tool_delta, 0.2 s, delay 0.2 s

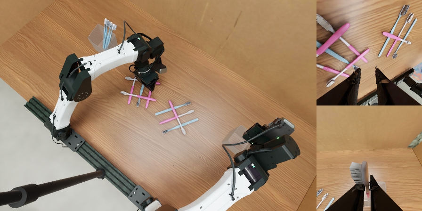R 376 678 99, 53 61 59, 75 -1 -66, 5. L -30 846 308, 20 90 -39, 61 -43 -66, 30. Camera 946, 1 97 26, 100 -1 0

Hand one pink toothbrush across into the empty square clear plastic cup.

R429493549502491502495 L489497494515501523500
